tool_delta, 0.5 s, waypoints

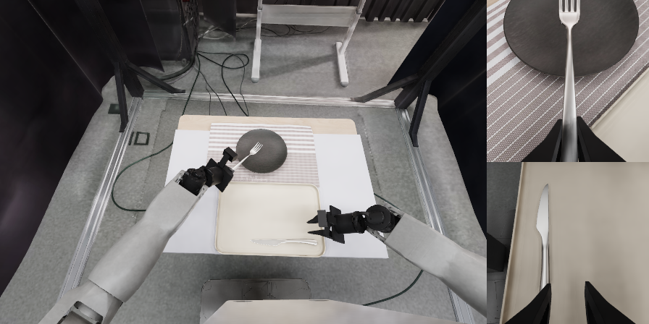R 220 787 165, -71 70 5, 6 -1 100, 29. L -46 796 370, 48 72 50, 71 2 -70, 13. Base. Head 0 64. Camera 875, 0 89 46, 100 0 0

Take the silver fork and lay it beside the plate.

R481467494500499502502 L504447512537500462487
